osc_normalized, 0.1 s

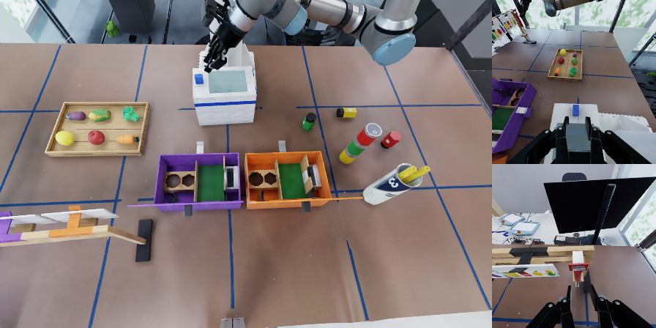R 672 -771 238, 64 2 -77, 4 -100 0, 40. L 213 -65 240, 2 -57 -82, -100 -4 0, 40. Camera 850 -8 793, -43 7 -90, 7 100 5

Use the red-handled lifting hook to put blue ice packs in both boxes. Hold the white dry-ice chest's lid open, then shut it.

[0.011, 0.002, -0.013, 0.000, 0.003, -0.011, 0.09, 0.001, -0.020, -0.028, -0.001, 0.000, -0.007, 0.09]
